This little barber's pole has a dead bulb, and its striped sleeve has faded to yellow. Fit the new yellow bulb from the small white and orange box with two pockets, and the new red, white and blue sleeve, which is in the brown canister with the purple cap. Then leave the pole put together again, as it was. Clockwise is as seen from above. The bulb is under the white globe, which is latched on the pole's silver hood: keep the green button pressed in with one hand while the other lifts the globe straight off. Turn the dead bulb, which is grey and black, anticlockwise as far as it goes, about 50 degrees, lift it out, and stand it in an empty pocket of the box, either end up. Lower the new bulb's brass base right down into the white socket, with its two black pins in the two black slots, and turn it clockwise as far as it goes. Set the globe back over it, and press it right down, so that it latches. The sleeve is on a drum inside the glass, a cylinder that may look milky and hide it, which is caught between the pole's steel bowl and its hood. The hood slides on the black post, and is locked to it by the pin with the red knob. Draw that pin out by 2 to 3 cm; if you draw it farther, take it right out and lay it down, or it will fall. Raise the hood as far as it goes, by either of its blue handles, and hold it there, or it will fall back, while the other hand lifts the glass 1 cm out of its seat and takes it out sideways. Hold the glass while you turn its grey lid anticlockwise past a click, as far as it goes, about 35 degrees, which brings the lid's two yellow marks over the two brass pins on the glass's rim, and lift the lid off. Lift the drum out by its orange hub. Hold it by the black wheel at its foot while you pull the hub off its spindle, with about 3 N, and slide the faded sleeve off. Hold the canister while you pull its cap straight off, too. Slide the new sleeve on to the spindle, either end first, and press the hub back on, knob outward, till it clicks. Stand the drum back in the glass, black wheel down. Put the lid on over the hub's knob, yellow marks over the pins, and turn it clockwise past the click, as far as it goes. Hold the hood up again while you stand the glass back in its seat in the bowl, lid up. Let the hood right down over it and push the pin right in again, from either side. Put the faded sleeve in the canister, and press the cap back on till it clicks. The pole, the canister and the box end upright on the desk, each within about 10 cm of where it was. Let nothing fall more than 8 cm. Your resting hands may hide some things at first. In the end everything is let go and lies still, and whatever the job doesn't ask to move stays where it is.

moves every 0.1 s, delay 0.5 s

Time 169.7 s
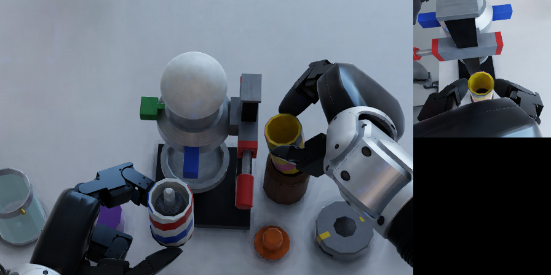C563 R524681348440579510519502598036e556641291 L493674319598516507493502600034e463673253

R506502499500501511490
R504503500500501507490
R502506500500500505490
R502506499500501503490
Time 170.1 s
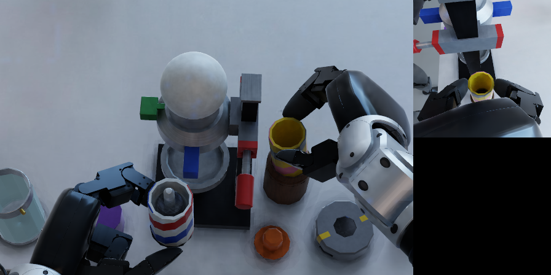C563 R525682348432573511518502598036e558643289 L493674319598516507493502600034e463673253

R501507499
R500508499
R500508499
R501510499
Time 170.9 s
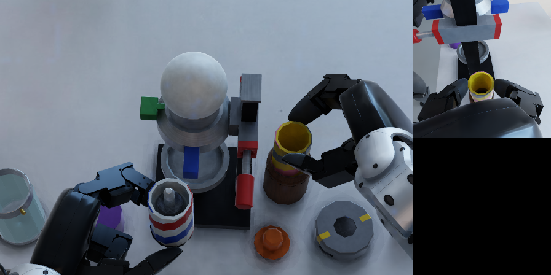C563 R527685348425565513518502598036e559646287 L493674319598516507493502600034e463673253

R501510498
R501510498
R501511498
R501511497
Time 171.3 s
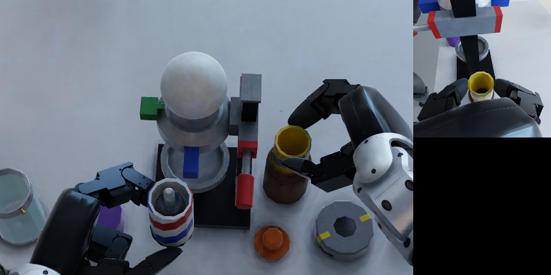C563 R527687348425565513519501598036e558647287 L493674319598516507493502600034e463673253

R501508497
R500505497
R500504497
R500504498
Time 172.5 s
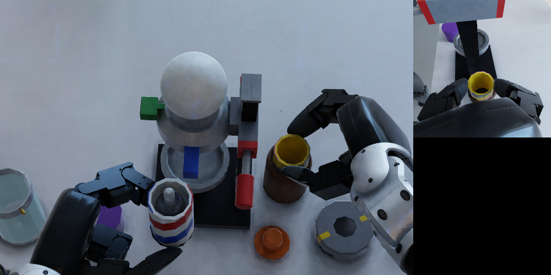C563 R527692348425565513519502598036e556649287 L493674319598516507493502600034e463673253

hold
R501500500499500500514
R501500500499500500508
R501500500500500500526
R501499501500500500524
R506492501500500500521
R512485500500500500514
R521482492500503499508
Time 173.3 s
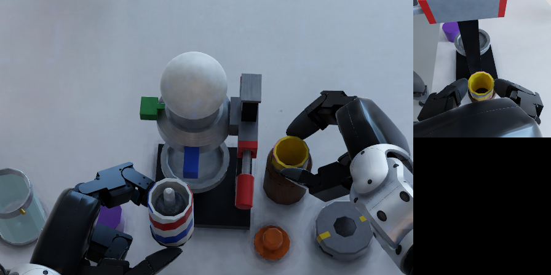C563 R527692347425565512518503598036e556649287 L493674319598516507493502600034e463673253

R527483485500506498506
R517504470499514495496
R506525460497521492500
R483531460497523491494
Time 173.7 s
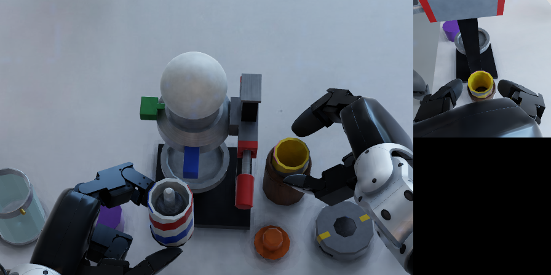C563 R530690347426566513519503598053e559648285 L493674319598516507493502600034e463673253

R470526467499523489500
R468518476499518491494
R478514482499515492495
R492506491500509495500
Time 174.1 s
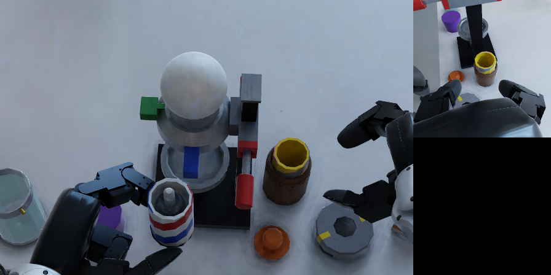C563 R538692337433571522535504594054e565649280 L493674319598516507493502600034e463673253

R497504495499504498500
R502502498
R500502498
R499501498
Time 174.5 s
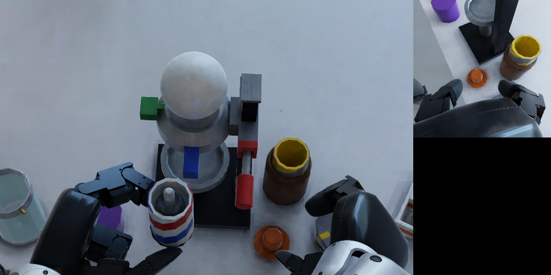C563 R527700328448578534556500583050e559658276 L493674319598516507493502600034e463673253

R499501498
R499501499
R498501499
hold
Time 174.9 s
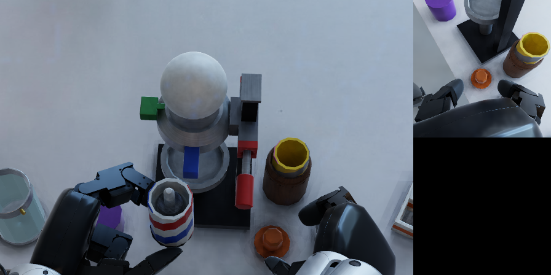C563 R526701327450579536558500581049e556660276 L493674319598516507493502600034e463673253

hold
hold
hold
R496507503
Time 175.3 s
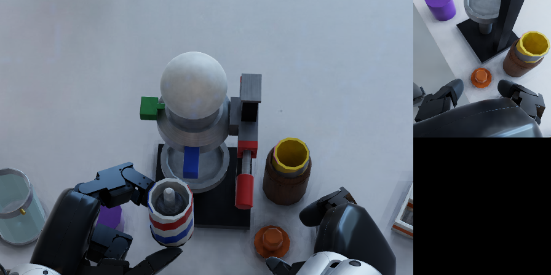C563 R526701327451579536559500581049e556661276 L493674319598516507493502600034e463673253

R492513505
R490516508
R491515510
R495509507
R500503505
R501499503502499499460
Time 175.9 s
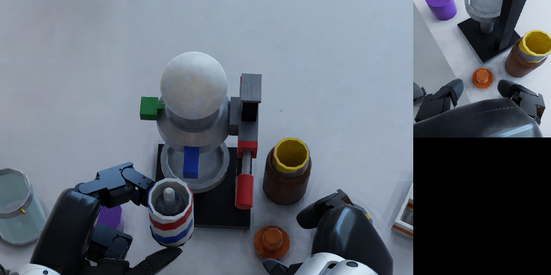C563 R524703327450579534558502581049e554661276 L493674319598516507493502600034e463673253

R500498502502499499460
R500498502502499500464
R500498502501499499480
R500498502501500500485
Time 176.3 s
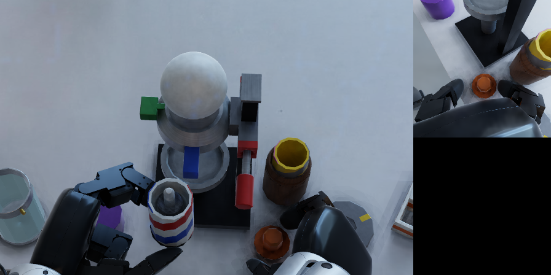C563 R522707328450579535559502581049e550662278 L493674319598516507493502600034e463673253

R500498501501500500485
R500499501500500500485
hold
hold
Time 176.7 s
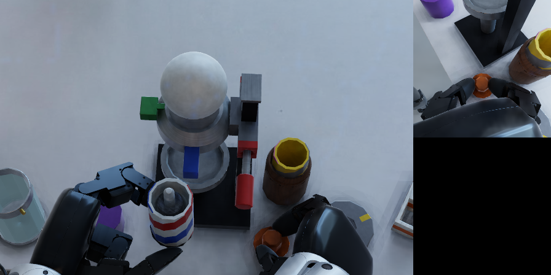C563 R522707329450579535558500581019e550662278 L493674319598516507493502600034e463673253

hold
hold
R501489500
R501477500
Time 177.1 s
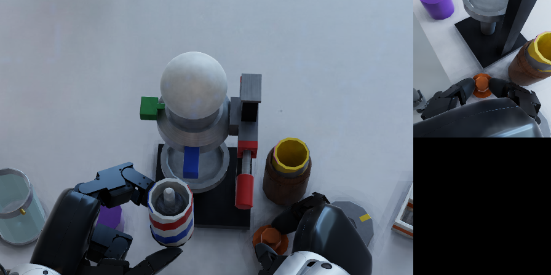C563 R522707329450579536558500581018e551662278 L493674319598516507493502600034e463673253

R500468497500492501490
R501466494500484501490
R503467490500472501490
R503469486499463501490
R504470484499458501490
R502471483499456501490
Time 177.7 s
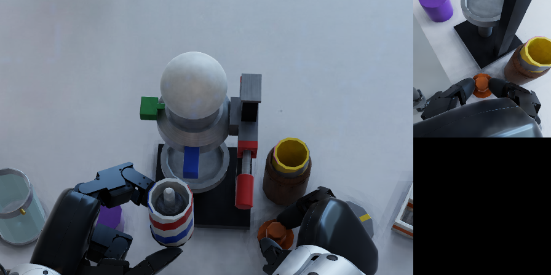C563 R523701329451580535557499582018e555659278 L493674319598516507493502600034e463673253

R499471483499456501490
R499470484499456501490
R495464485499464501490
R494458486500472501490
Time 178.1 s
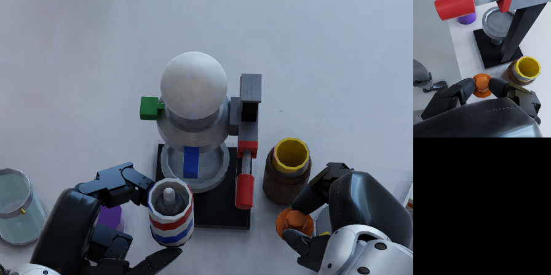C563 R528689327442580515523499597018e566648279 L493674319598516507493502600034e463673253

R487450486500485501490
R480443487500493501490
R475440487
R476442487e491483512
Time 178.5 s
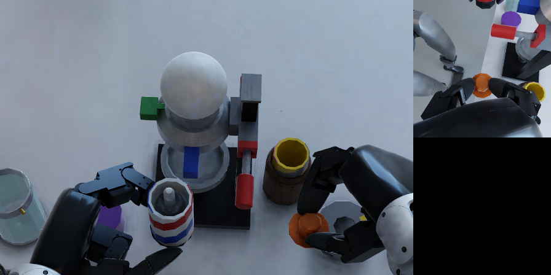C563 R529678323442580484474501596018e574634277 L493674319598516507493502600034e463673253

R476443488e487484516
R475443489
R468454496499500501490
R460468501498498501490
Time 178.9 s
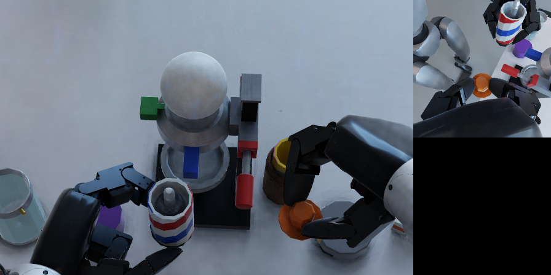C563 R523658319445580476460499592018e574625278 L493674319598516507493502600034e463673253

R460494512498497501490
R463514519499496501490
R476523518500497501490
R487521514
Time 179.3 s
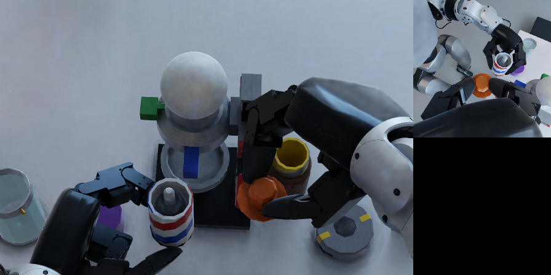C563 R512639315446580476458499591018e568619285 L493674319598516507493502600034e463673253

R496510509
R497502505
R499497504
R499497504
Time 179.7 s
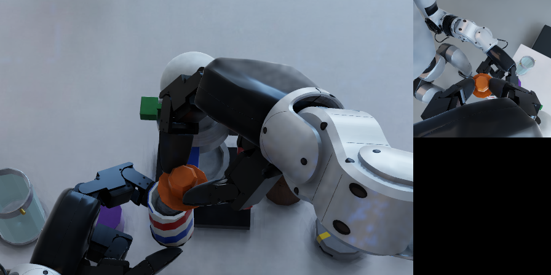C563 R498641318448579468450502587018e558618293 L493674319598516507493502600034e463673253

R499497503
R499497503
R499497503
R499498502
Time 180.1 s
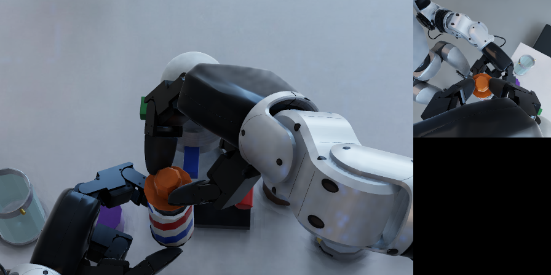C563 R497645319448580469451502587018e556621294 L493674319598516507493502600034e463673253

hold
hold
hold
hold
R501501500
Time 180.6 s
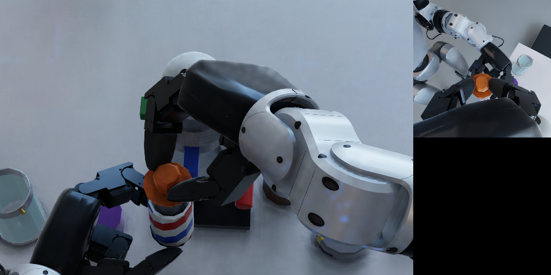C563 R497644320447579470451501587018e556621294 L493674319598516507493502600034e463673253

R501502500498500500490
R501503499497500499490
R502504500496500499490
R502505499497500499490
R501505499
R501505500
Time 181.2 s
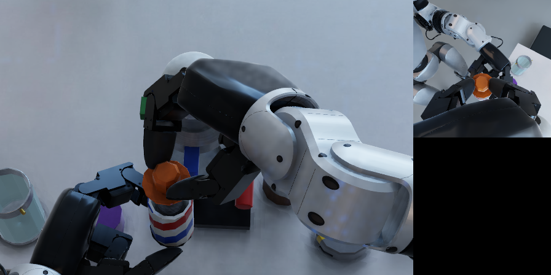C563 R497644320447579469451501587018e556621294 L493674319598516507493502600034e463673253

R501505500
R500506500
R500508500
R500508499
